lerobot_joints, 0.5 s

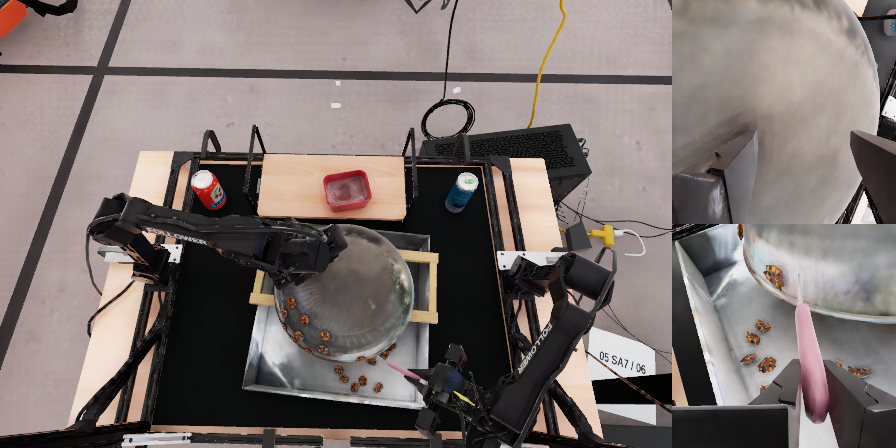R joints 60 108 73 -49 59 91, -237 -156 125, 37 78 -51, 86 -49 -12, 11. L joints -9 100 92 -52 -19 -120, -17 24 206, 25 -52 -82, 35 -74 57, 49. Camera -294 -9 1026, 40 2 -91, 3 -100 -1
{"right_j1.pos": 60.5, "right_j2.pos": 108.0, "right_j3.pos": 73.2, "right_j4.pos": -49.0, "right_j5.pos": 58.6, "right_j6.pos": 90.7, "right_grip.pos": 14, "left_j1.pos": -9.4, "left_j2.pos": 100.1, "left_j3.pos": 91.6, "left_j4.pos": -52.1, "left_j5.pos": -19.3, "left_j6.pos": -119.7, "left_grip.pos": 61}

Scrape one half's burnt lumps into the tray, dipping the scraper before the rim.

{"right_j1.pos": 57.4, "right_j2.pos": 108.6, "right_j3.pos": 73.4, "right_j4.pos": -45.0, "right_j5.pos": 58.3, "right_j6.pos": 87.4, "right_grip.pos": 0, "left_j1.pos": -9.2, "left_j2.pos": 100.8, "left_j3.pos": 92.3, "left_j4.pos": -53.2, "left_j5.pos": -18.6, "left_j6.pos": -119.7, "left_grip.pos": 62}
